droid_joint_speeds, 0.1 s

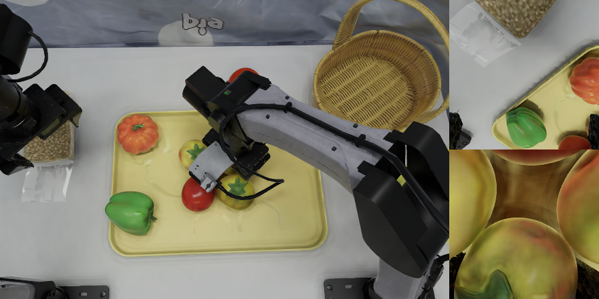R joints 44 116 84 -59 0 -92, 268 -42 40, -1 -1 -100, 71 71 -2, 69. L joints -7 89 82 -83 0 -54, 263 268 172, 0 -1 -100, 72 -69 0, 93. Camera 55 -7 721, 32 -2 -95, -3 -100 1

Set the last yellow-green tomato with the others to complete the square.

[-0.01, 0.01, 0.01, 0.00, -0.02, -0.04, 0.00, 0.00, 0.00, 0.00, 0.00, 0.00, 0.00, 0.00]
